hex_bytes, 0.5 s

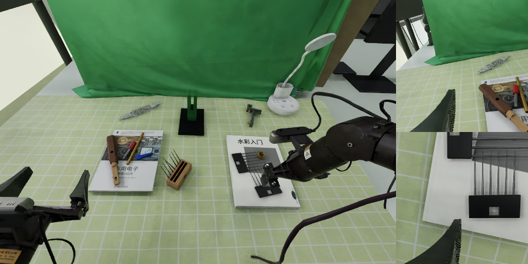R 237 414 223, -10 98 19, 98 5 21, 100. L -275 333 173, -7 8 99, 98 18 5, 100. Camera 515, 3 74 67, 100 -4 0

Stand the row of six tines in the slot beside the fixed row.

8297B98917C17097F8000800800800800800800000
